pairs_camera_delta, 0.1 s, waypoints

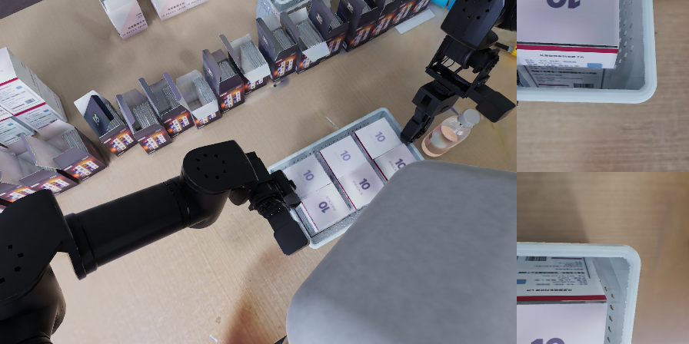R 363 -73 856, -13 63 77, -83 36 -44, 3. L 74 81 806, 34 28 90, -83 54 14, 3. Camera 882, 0 -30 -95

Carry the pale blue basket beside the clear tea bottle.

R: position x=+0 y=+0 z=+0 rotation rx=-0.1 ry=+0.3 rz=+0.4 grip=+17 | L: position x=+2 y=+5 z=+0 rotation rx=-0.4 ry=+0.5 rz=+0.4 grip=+17
